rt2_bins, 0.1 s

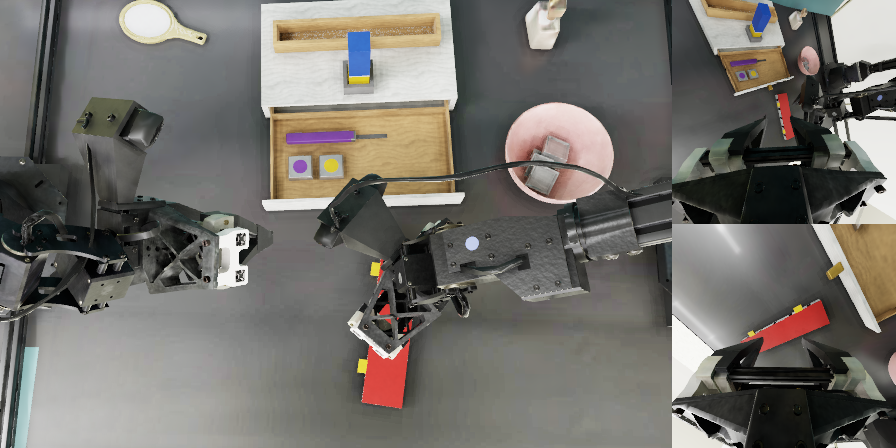R -75 -51 76, -4 18 -98, 79 -60 -14, 65. L -33 102 220, 30 -59 -75, -27 -81 53, 41. Camera -164 -9 804, 23 4 -97, 3 -100 -4

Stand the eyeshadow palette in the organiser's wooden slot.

0 129 127 128 125 129 114 0 130 130 131 120 132 139 92
